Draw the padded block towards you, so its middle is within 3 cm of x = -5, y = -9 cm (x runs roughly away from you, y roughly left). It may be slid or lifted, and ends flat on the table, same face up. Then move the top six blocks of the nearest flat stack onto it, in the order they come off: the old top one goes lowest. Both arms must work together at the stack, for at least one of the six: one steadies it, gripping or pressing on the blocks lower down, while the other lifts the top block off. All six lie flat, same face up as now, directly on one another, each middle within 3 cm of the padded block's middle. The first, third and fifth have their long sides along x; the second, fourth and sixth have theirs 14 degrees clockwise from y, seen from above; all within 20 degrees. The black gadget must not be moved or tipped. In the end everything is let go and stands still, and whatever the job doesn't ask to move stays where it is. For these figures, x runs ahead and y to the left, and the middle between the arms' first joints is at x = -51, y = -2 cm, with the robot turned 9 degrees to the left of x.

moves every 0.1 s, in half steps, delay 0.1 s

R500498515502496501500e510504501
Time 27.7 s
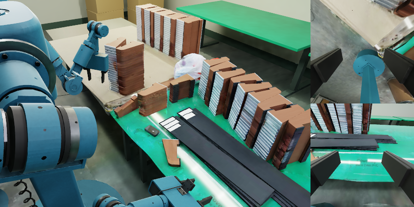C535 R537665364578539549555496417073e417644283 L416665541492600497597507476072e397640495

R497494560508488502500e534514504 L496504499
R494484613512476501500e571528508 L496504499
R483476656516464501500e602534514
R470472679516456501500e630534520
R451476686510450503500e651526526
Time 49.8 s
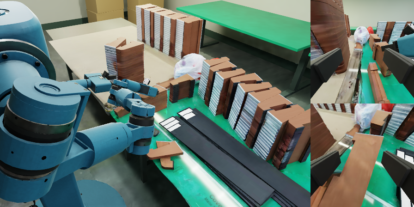C535 R495666516542558570586499450072e489609392 L452653522580521557558499419072e320657493

R498510499
R498506499500500500460
R500502500500500500460
R500500500500500500471
R500500500500500500481
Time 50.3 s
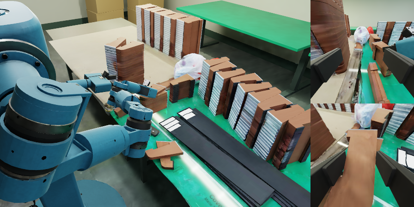C535 R495667516542558570586499450050e487612391 L452653522580521557558499419072e320657493

R500500500500500500481
R500500500500500500481
R500488500
R500476500
R503454490500498500490
R503434482500496500490
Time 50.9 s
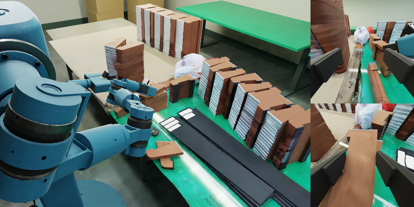C535 R494664516541558570587499450050e489611391 L452653522580521557558499419072e320657493

R510436467502492501490
R509442457502486501490e562508452
R511462464500490500490e539516459
R507478477
R503490490
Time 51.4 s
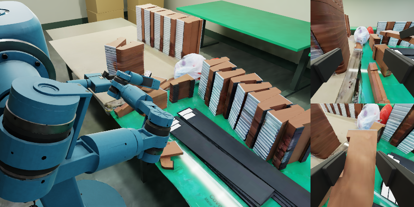C535 R496650507536558573590499457050e502610383 L452653522580521557558499419072e320657493

hold
hold
hold
R506504495500496500490e509502490
R523514486501492498490e527506473
R546528470504490495490e545514447
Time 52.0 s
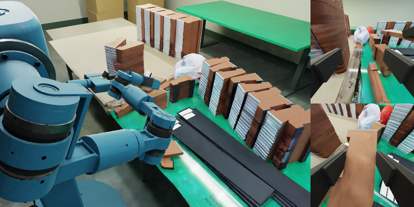C535 R497650506534557575591499459050e505610380 L452653522580521557558499419072e320657493

R560542451504484495490e561518420
R569558429502480494490e571520396
R570566406502476494490e572518375
R559572380499472496490e570512356
R548572360497472497490e561504345
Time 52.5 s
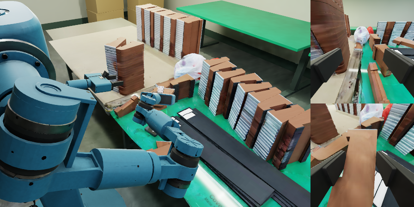C535 R511662488520553582598496479050e521614354 L452653522580521557558499419072e320657493

R532568343494472498490e548496339
R513560337496472501490e534488341
R498552337495474503490e522482348
R489540347494478505490e511476365
R482526370496482507490e502476388
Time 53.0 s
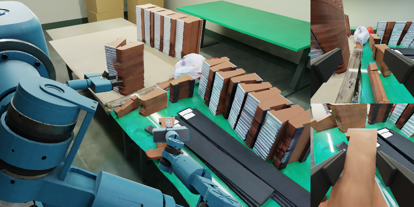C535 R513678447496556583600496507050e531612315 L452653522580521557558499419072e320657493

R483518401496488505490e497480418
R492510443498494501490e497488453
R498504479e499494483
R501500496
hold
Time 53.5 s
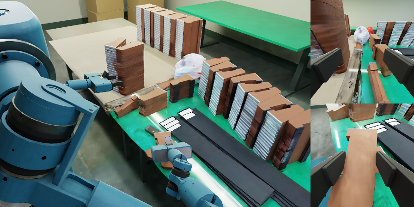C535 R510681430488558581599499516050e531609298 L452653522580521557558499419072e320657493

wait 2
R498508499
R499516498
R501518498
R500516500
R498516499
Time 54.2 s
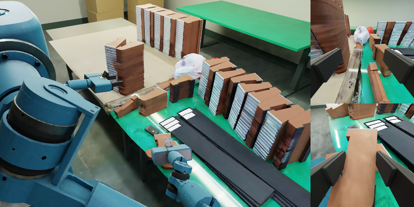C535 R510684429488558581599499516050e530611298 L452653522580521557558499419072e320657493

R498516499
R500512500
R500508500
R499504502499500502523
R500502500499500502523
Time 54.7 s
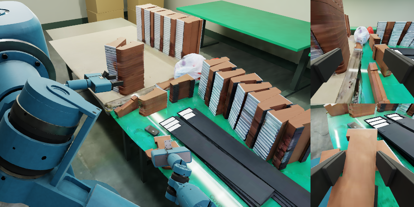C535 R510687429488558581599499516054e528613298 L452653522580521557558499419072e320657493

R500502500500500500514
R500500500
hold
hold
R500486500
R500470500
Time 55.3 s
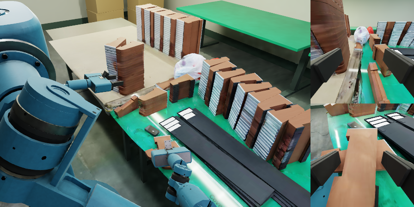C535 R510687429487558581599500516072e529613299 L452653522580521557558499419072e320657493

R497448518500504500500
R496428534500508500500
R489428557501510498500
R484436575501516498500
R481438580500516500500
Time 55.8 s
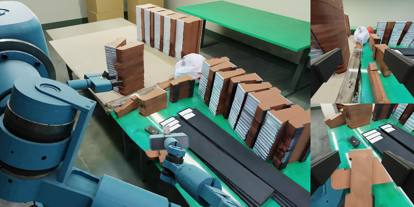C535 R509672438495558581600500507072e535605307 L452653522580521557558499419072e320657493

R479440579502514501500
R479442577502514499500e491514579
R478444573500514500500e483520578
R482458553501510502500
R485474535502506501500
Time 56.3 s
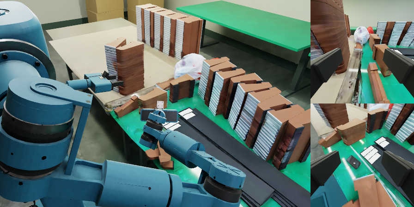C535 R504657458506558581600500492072e535605328 L452653522580521557558499419072e320657493

R495488515
R497496503e492514500
Re493516496
hold
hold
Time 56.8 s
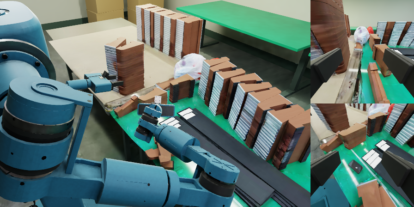C535 R503655461508557581600500490072e534606333 L452653522580521557558499419072e320657493

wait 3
R502504509e497500510
R505512533498506499500e489506536
R506524564498512499500e475516570
R500528592498514499500e460522594
R495530607499518498500e443522615
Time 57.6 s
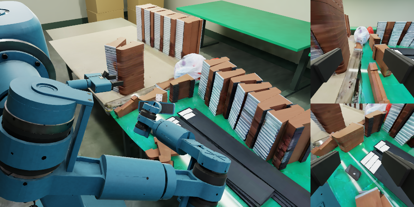C535 R506658471514558580599499483072e529608343 L452653522580521557558499419072e320657493

R484524616501522498500e428520625
R474514617500524500500e413516626
R460504613500522500500e401510623
R453494601502522501500e396502611
R452488584504522501500e399498593
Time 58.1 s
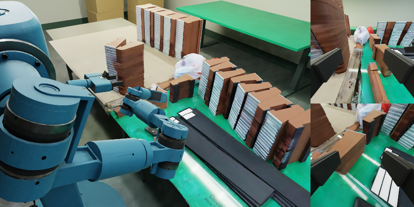C535 R502663501532558574592498462072e509612374 L452653522580521557558499419072e320657493

R453484565504518501500e409494573
R459486546502512501500e430492552
R476492526502508501500e457494531
R489496509e485498510
hold
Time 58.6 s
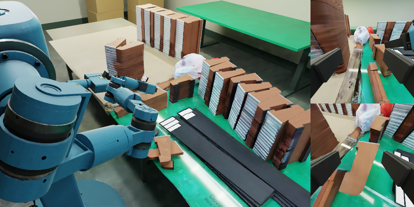C535 R493660514541557571587500450072e491611390 L452653522580521557558499419072e320657493

hold
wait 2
R503510503
R507518506
R507522506498500501500
R505522504
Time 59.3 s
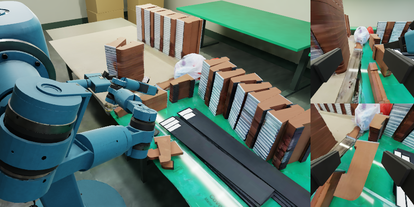C535 R494663514542557571586500449072e490612390 L452653522580521557558499419072e320657493

R505520504
R503522503
R501522502
R501522502
R500520500
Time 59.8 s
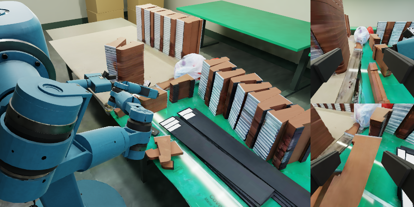C535 R496669515542558570586499449072e487613390 L452653522580521557558499419072e320657493

R500518500
R500512500
R500508500
R500504500500500500460
R498500499500500500460
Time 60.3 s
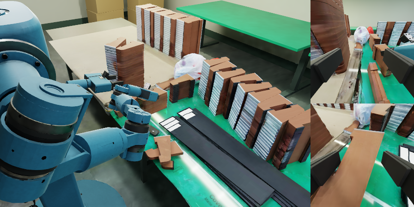C535 R496672515542558570586499449065e485614390 L452653522580521557558499419072e320657493

R500500500500500500472
R500500500500500500480
R500500500500500500480
R500500500500500500480
R500488500
R500476500
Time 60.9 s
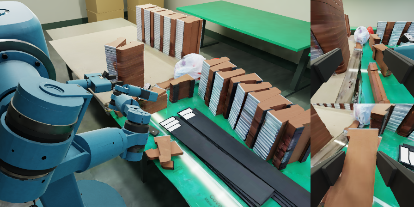C535 R495672515542558570586499449051e486614390 L452653522580521557558499419072e320657493

R503452488500502500490
R502434478500504500490
R507436456500508500490
R511440436500510500490
R511448434502510501490e531518465
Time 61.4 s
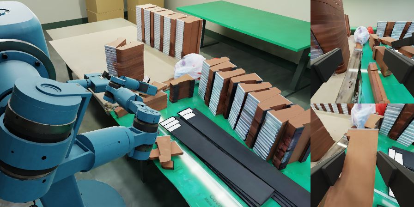C535 R496658508545558568584499445051e493612388 L452653522580521557558499419072e320657493

R510454438502510501490e520522468
R504470457499508502490
R503480476
R501490488
R501498496
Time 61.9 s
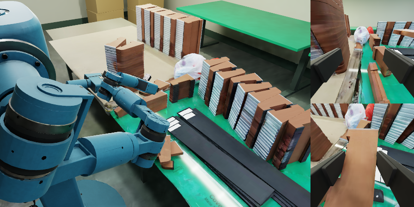C535 R497649496549558565580500440051e499615382 L452653522580521557558499419072e320657493

hold
hold
R511518476500506500490e500516485
R531562409498522499490e499558446
R545608328498540501490e493600398
R541624270498548501490e481620359
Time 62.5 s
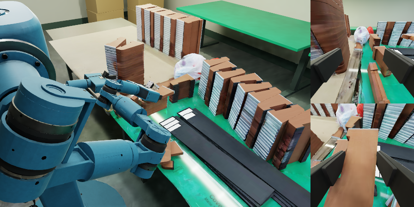C535 R503656481557558558572499430051e498622373 L452653522580521557558499419072e320657493

R524608250500548500490e469610345
R504582276500542500490e462584360
R496548353499526502490e471548408
R496520444499510502490e488518463
R499504489
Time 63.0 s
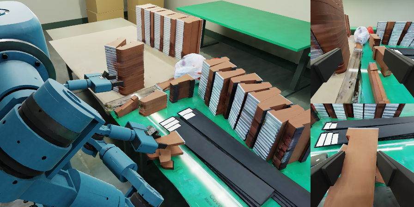C535 R507677430574557535543500410051e492644342 L452653522580521557558499419072e320657493

hold
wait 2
R500508500
R500516500
R500518500
R500518500
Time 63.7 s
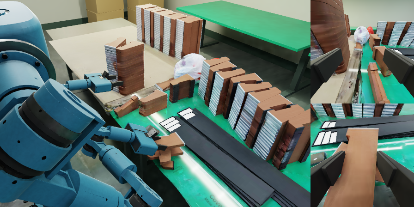C535 R507679430574557535543500410051e492645342 L452653522580521557558499419072e320657493

R500516500
R498516499
R498512499
R500508500
R500504500502500501522
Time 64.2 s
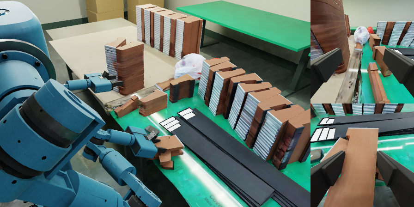C535 R507683430574557535543500410051e491645341 L452653522580521557558499419072e320657493

R500500500502500501522
R501500498500500500514
hold
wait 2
R500488500
R500476500
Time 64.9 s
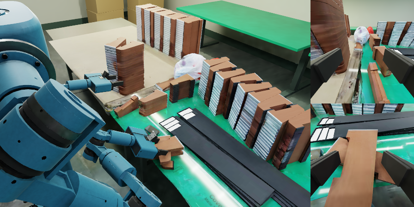C535 R507683430574557535543501410072e491645341 L452653522580521557558499419072e320657493

R499454512500498500500
R496434526500494500500
R492436550500490500500
R488442567500486500500
R490444568502486499500
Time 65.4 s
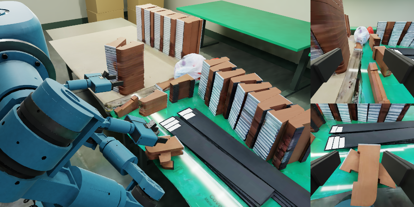C535 R506669437572558539548500412072e493642348 L452653522580521557558499419072e320657493

R491448564502488499500
R493466544500492500500
R495476530502494501500
R498488514
hold
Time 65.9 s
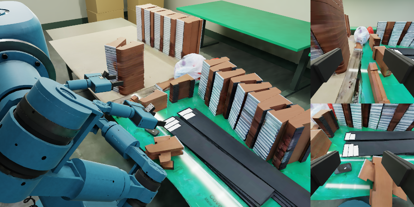C535 R504660449568557545555500416072e495637357 L452653522580521557558499419072e320657493

hold
hold
R497502512498498499500e498496508
R488510540498492499500e500488523
R477516577498482499500e503476538
R474520603496476499500e503466553
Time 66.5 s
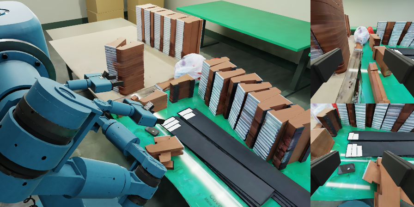C535 R502661456566558548559500420072e495634361 L452653522580521557558499419072e320657493

R473522619497474497500e500456563
R471522627499472498500e499450568
R475518628498474499500e496444570
R486508625500476500500e492440571
R494498613502480501500e490440562
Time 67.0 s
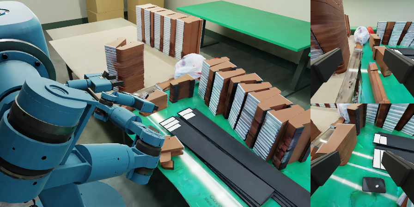C535 R494668489552559562578498437072e495622378 L452653522580521557558499419072e320657493

R498488598502484499500e488444555
R500480584504486499500e486452546
R502480563504490501500e490464533
R504486535e492480519
R500494513e498492508
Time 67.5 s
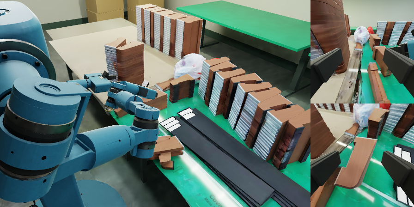C535 R494666512542558570586500448072e492610390 L452653522580521557558499419072e320657493

R499498502
hold
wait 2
R500490500
R500482500
R500466500
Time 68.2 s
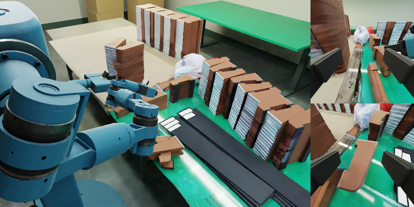C535 R493664513542558570586500449072e492609391 L452653522580521557558499419072e320657493

R500452500e507500496
R499462502e500510494
R498478501
R498488499
R500498500
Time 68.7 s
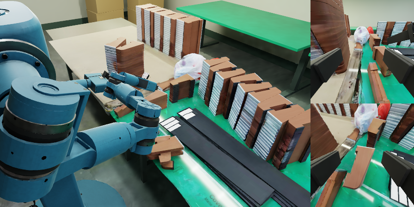C535 R494655513542558570586500448072e493608391 L452653522580521557558499419072e320657493

hold
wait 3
R494508498502498499500
R487518494
R485524494501500498500
R485522494502502499500e478528491
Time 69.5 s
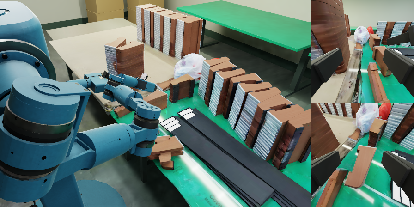C535 R492657512542556571586500449072e492610390 L452653522580521557558499419072e320657493

R485522494e478530489
R485524495502500501500
R487524496
R487524494501502498500
R489522495
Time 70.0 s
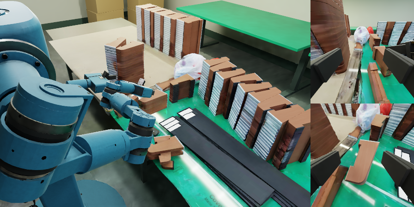C535 R489663511544554572586500448072e488615388 L452653522580521557558499419072e320657493

R488522497502500499500
R491522495
R493522496
R494522498
R494522498
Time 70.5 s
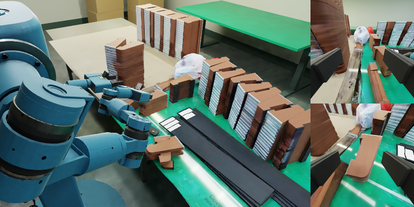C535 R487669510544553572585499448072e485619387 L452653522580521557558499419072e320657493

R496522499
R496522499
R498518499
R500516500
R500512500
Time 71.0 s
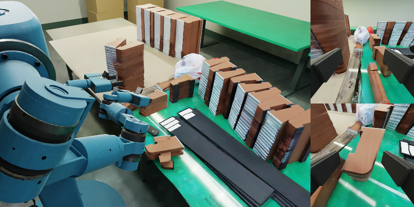C535 R486674510544553572585499448072e483620387 L452653522580521557558499419072e320657493

R500510500
R500504500502500499460e505492504
R498500499502500499460e507492504
R500500500500500500471
R500502500500500500481
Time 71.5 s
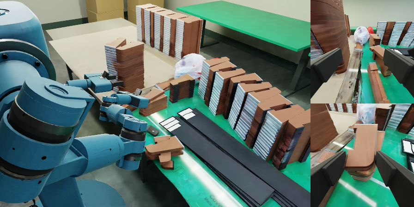C535 R485676510544552573586500448050e483620387 L452653522580521557558499419072e320657493

R500500500500500500481
R500500500500500500481
R500488500
R500476500
R502454492500498500490
R505434483500496500490
